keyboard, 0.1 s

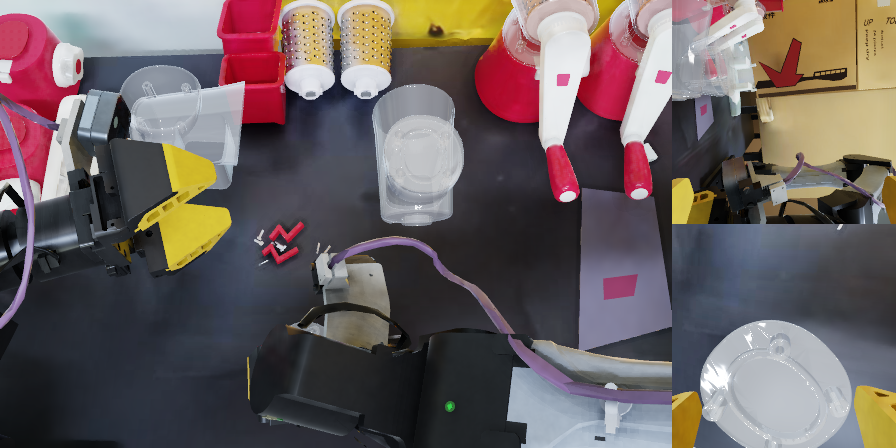R -19 634 118, -38 87 32, 93 35 15, 76. L -97 498 220, 96 1 29, 3 -100 -7, 92. Camera 726, 0 93 37, 100 0 0

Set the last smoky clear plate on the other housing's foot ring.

R> d7 r10 w7 i1 q1 j4 x18
